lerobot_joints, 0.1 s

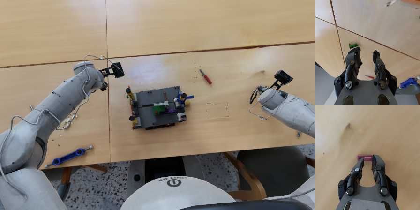R joints 14 -30 -59 -77 68 30 -15, 447 -590 33, 42 -46 -78, -74 -67 0, 23. L joints 3 -52 11 -70 36 -29 -51, 555 283 102, 29 5 -96, -92 -28 -29, 34. Camera 238 32 909, 20 -2 -98, -9 -100 0
{"right_j1.pos": 13.6, "right_j2.pos": -29.7, "right_j3.pos": -59.0, "right_j4.pos": -77.4, "right_j5.pos": 67.7, "right_j6.pos": 30.1, "right_j7.pos": -14.8, "right_grip.pos": 19, "left_j1.pos": 2.7, "left_j2.pos": -51.9, "left_j3.pos": 11.5, "left_j4.pos": -69.8, "left_j5.pos": 36.0, "left_j6.pos": -28.9, "left_j7.pos": -50.9, "left_grip.pos": 28}

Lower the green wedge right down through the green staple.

{"right_j1.pos": 13.6, "right_j2.pos": -29.7, "right_j3.pos": -59.0, "right_j4.pos": -77.4, "right_j5.pos": 67.7, "right_j6.pos": 30.1, "right_j7.pos": -14.8, "right_grip.pos": 0, "left_j1.pos": 2.9, "left_j2.pos": -50.7, "left_j3.pos": 12.4, "left_j4.pos": -70.9, "left_j5.pos": 45.0, "left_j6.pos": -33.2, "left_j7.pos": -46.0, "left_grip.pos": 28}
